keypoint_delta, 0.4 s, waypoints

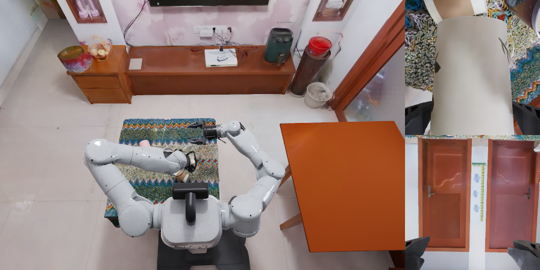R -88 1068 644, -99 13 -1, 1 0 -100, 77. L -91 1158 518, 18 88 44, -62 -24 74, 67. Camera 1362, -1 86 51, 100 1 0

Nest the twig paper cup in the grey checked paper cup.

R500500500500500505500500496 L440497503510448544537442586
